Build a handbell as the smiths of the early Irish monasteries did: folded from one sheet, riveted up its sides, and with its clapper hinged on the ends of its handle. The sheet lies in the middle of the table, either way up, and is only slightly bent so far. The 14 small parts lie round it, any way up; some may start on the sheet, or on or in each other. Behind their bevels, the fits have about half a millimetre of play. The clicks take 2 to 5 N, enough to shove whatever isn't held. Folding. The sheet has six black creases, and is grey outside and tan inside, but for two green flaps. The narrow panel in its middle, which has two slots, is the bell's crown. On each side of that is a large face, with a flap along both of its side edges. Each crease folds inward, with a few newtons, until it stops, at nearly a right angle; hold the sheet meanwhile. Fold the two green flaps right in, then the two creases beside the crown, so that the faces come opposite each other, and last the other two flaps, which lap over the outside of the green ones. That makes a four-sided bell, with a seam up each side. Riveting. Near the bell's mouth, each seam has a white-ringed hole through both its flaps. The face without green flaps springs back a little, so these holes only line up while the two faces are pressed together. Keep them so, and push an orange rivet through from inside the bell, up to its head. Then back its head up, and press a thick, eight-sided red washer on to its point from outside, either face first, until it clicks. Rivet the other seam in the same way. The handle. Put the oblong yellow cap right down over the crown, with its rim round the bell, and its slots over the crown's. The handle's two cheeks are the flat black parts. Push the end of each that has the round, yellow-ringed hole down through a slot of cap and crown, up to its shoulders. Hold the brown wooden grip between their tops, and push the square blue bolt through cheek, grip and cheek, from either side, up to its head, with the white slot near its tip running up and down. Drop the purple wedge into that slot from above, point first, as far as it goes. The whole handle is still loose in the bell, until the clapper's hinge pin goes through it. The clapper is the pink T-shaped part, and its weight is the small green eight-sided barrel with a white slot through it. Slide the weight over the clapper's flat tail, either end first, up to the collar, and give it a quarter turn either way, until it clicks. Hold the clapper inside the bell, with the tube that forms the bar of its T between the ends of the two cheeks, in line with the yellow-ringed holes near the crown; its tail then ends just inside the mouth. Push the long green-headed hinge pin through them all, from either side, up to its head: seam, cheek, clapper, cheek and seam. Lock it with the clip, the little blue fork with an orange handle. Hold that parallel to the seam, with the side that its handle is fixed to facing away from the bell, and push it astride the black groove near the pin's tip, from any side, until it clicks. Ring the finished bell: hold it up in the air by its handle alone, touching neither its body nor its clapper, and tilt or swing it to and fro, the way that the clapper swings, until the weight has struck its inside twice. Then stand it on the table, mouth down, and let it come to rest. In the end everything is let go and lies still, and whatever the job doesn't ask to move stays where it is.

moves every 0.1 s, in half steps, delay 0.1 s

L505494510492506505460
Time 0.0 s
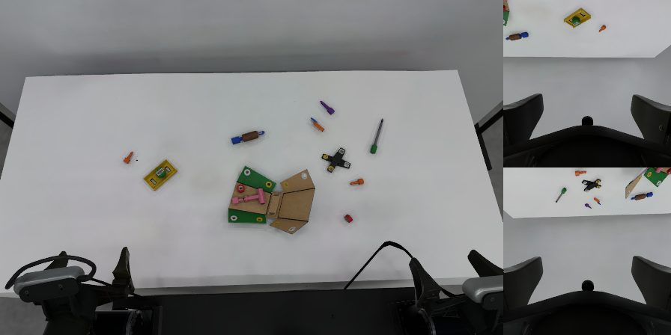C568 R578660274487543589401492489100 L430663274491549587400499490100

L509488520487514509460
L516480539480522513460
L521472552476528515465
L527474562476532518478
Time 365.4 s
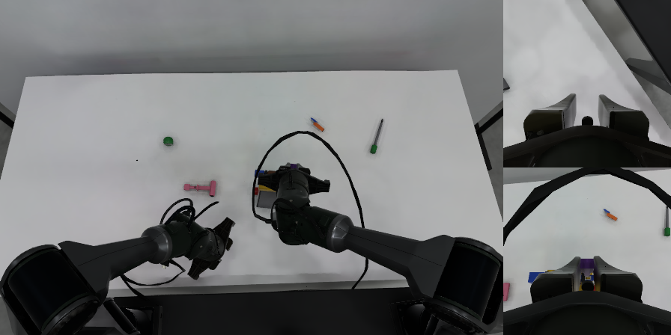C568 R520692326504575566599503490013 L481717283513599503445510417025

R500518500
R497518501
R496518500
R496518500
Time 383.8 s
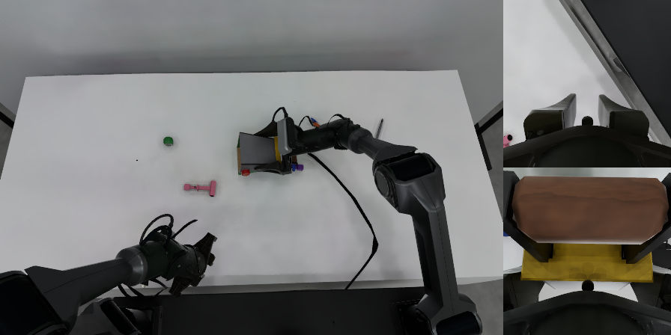C568 R497720349406533498503502400086 L471717274513599503447509416025

R500514496495498504490
R499510494495500504490
R499506494495500504490
R499504494495500504490
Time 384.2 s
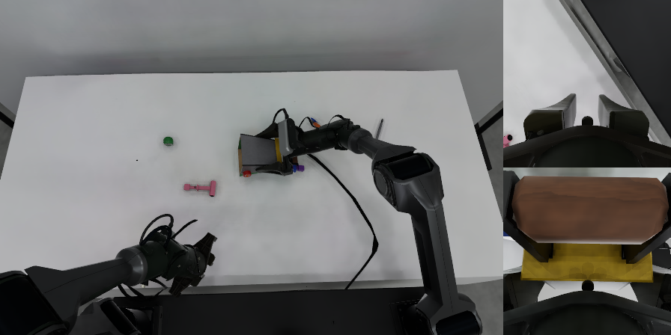C568 R498721349406533497504502400086 L471717274513599503447509416025

R499504494495500504490
R498504496
R498504496
hold
hold
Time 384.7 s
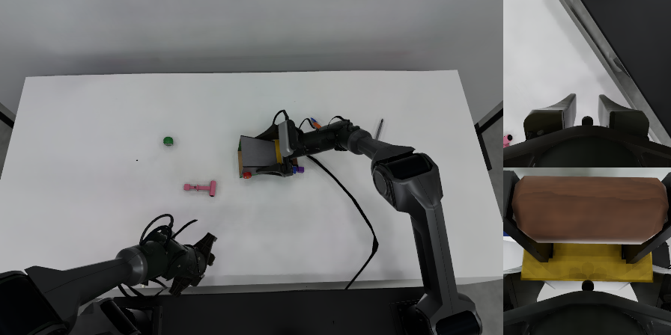C568 R498722348405532496505501400086 L471717274513599503447509416025

hold
hold
hold
hold
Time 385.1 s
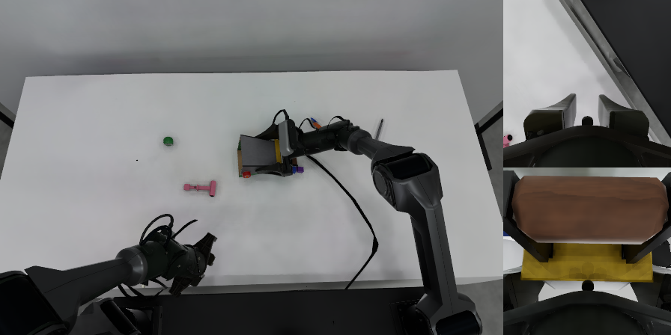C568 R498721348405531496504500400086 L471717274513599503447509416025

R506520499503502499490
R512540500505502496490
R509546501
R509544501
R505528503
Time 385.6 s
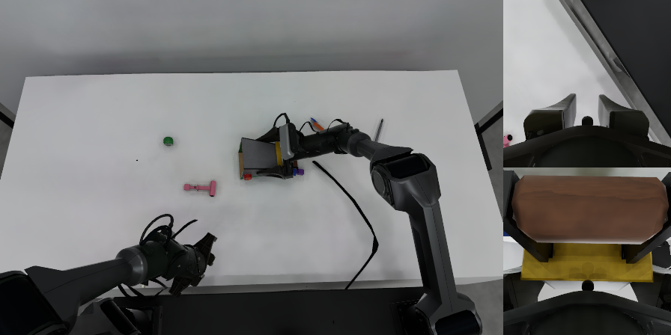C568 R498726348405531497504501400086 L471717274513599503447509416025

R503514507
R502504508504502498514
R502502508504502498513
R502502508504502498510
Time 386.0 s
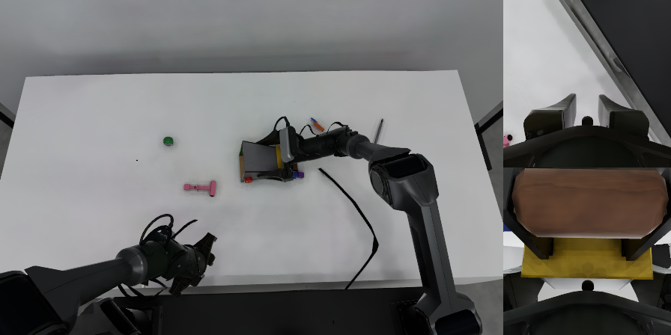C568 R498727348405531497503501400097 L471717274513599503447509416025

R504508505
R504512500
R504512500
R504512500
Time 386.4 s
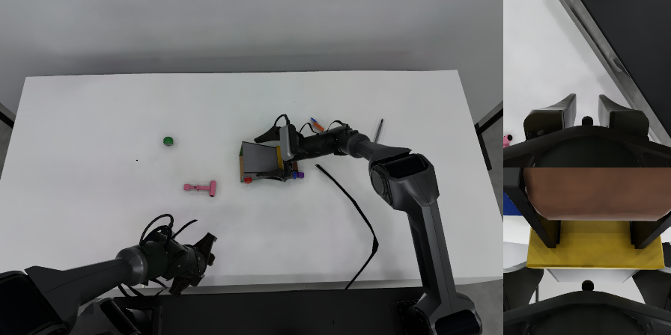C568 R498726348405530497503502400098 L471717274513599503447509416025

R504512500
R523492501
R543470499
R558452499
R560444498
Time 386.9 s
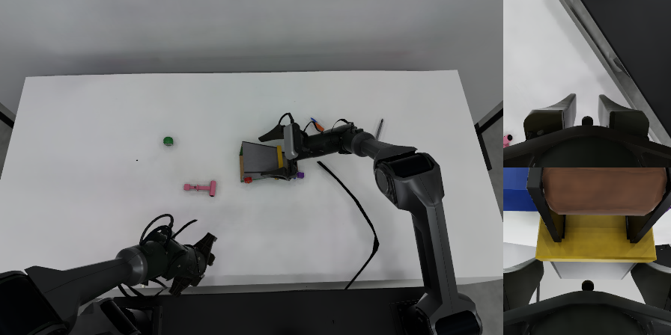C568 R503725349405533499502503400098 L471717274513599503447509416025

R530456509506502502460
R498470522511506502460
R475478543519514500474
R463476562527522498493
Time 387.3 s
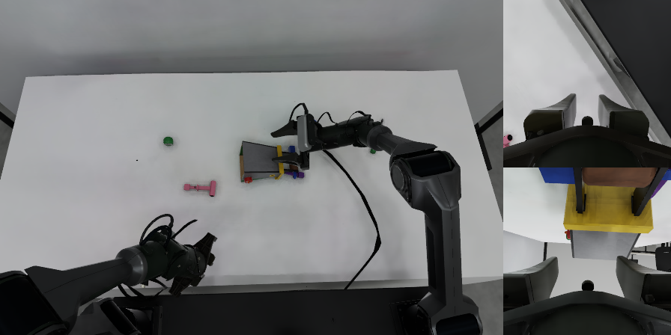C568 R509718353406533504499508400061 L471717274513599503447509416025

R468478550523518498500
R467470555525518497500
R467466562528522497500
R473472549521518497500
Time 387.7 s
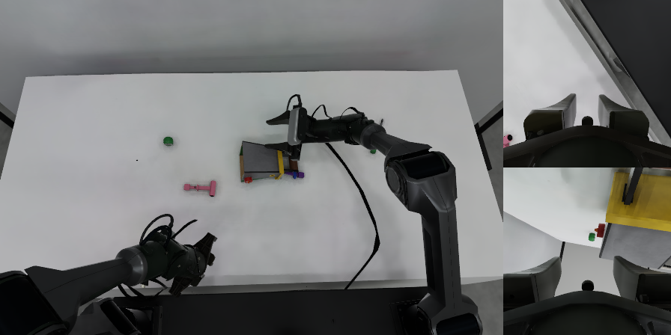C568 R505716363408534519488522403058 L471717274513599503447509416025

R473466554523520498500
R470460562524524496500
R476466549520520499500
R475458550521522497500
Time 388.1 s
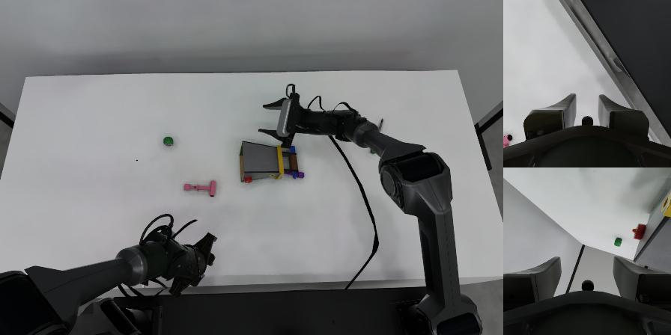C568 R502713373413534535478536409058 L471717274513599503447509416025

R475454558523526494500
R477448566525534490500
R477442566524536489500
R478442560519538489500
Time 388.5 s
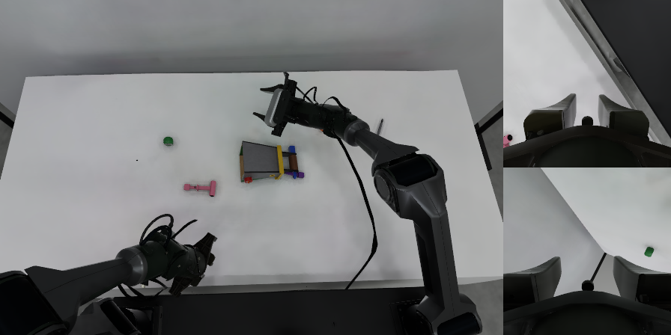C568 R499707383422533553467549419058 L471717274513599503447509416025

R483446553515540488500
R484458540507540485500
R483466527502540482500
R480486506491536480500
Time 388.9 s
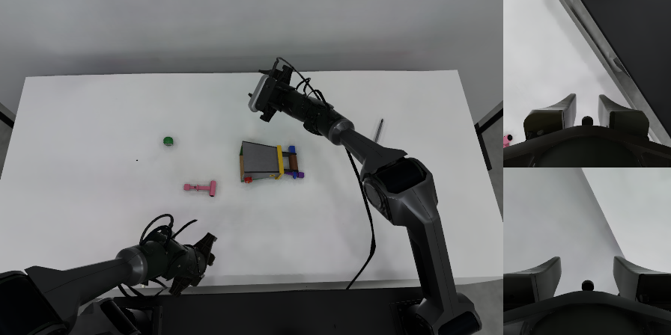C568 R498701393439535571455559433058 L471717274513599503447509416025

R474500488484532478500
R468520465472526477500
R461534446465518477500
R457548430460508481500
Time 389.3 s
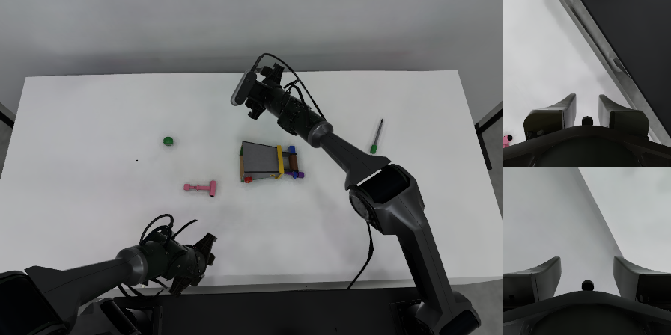C568 R495701392459549577452560437058 L471717274513599503447509416025

R455556421460504484500
R463546436470500488500
R461542435472496489500
R459538431472492489500
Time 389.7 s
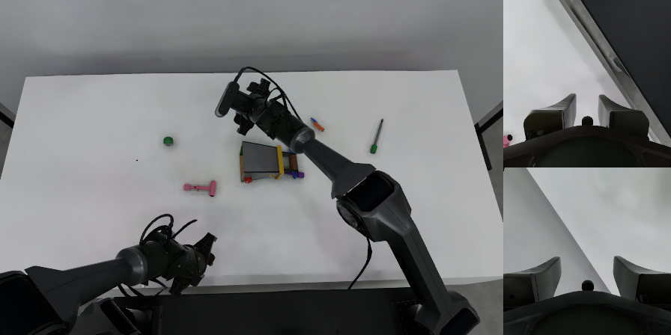C568 R490708381467567567455551427058 L471717274513599503447509416025

R459534431472492492500
R456534424472490492500
R453534418471486493500
R456532420471486493500
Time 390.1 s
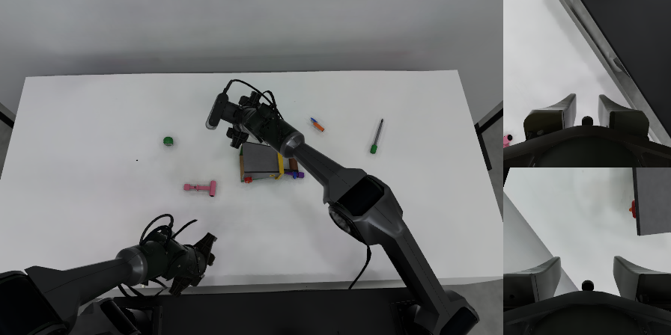C568 R485713370469578554461542418058 L471717274513599503447509416025

R456530417471484493500
R455526414471484493500
R459526416473482494500
R460524415474480495500
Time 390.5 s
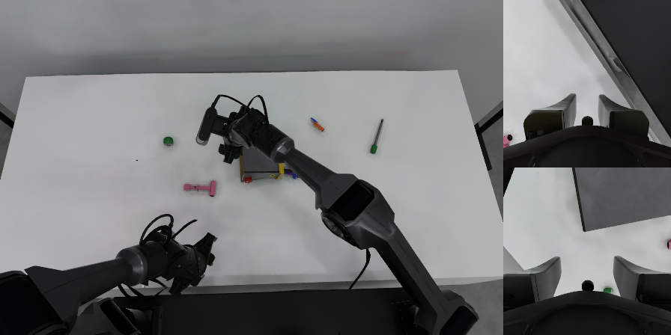C568 R479717358469587538469529409058 L471717274513599503447509416025

R460524410474480495500
R461522416474480495500
R463524417476480497500
R467524422476480497500
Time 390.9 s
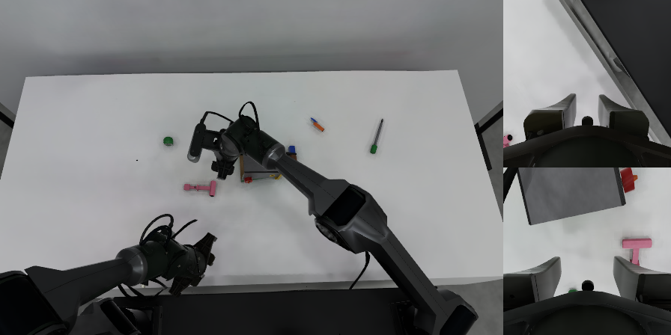C568 R474720345469592523480517404058 L471717274513599503447509416025

R472524429481482497500
R475522439482486498500
R481516459488490500500
R485520471493494500500
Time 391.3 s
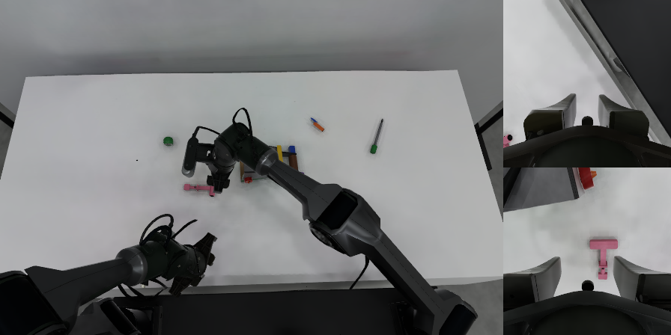C568 R471723335469595510488507401058 L471717274513599503447509416025

R487524480496496500500
R487526482
R489528484
R486524484497496501500
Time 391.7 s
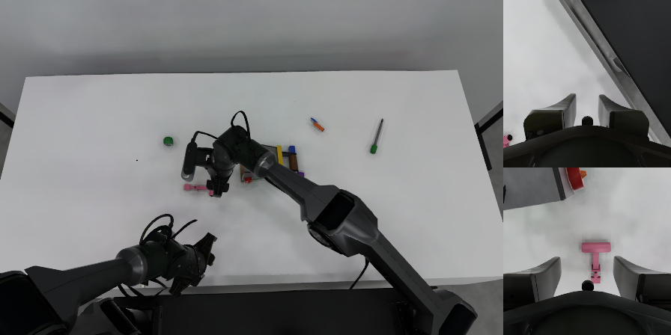C568 R471726333470595507490504401058 L471717274513599503447509416025

R485524486
R485524486497498501500
R485520486
R486512489
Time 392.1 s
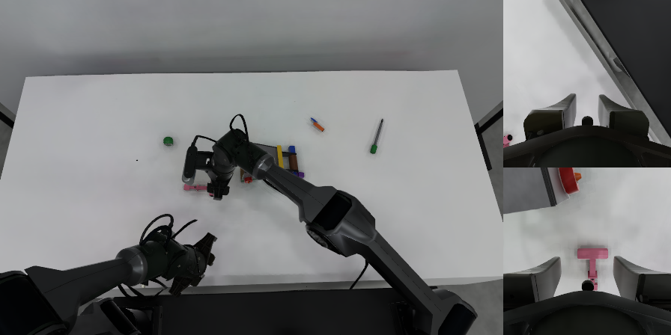C568 R471729332471595506491503400058 L471717274513599503447509416025

R485506490
R487504491
R487504491
R488504490
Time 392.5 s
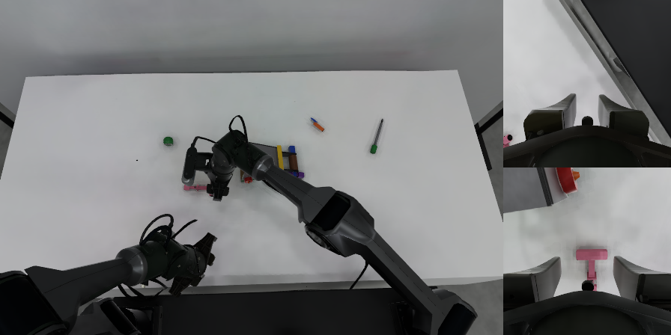C568 R471730332471595506491503400058 L471717274513599503447509416025

R488504490
R490504494
R493504496
R498504499
hold
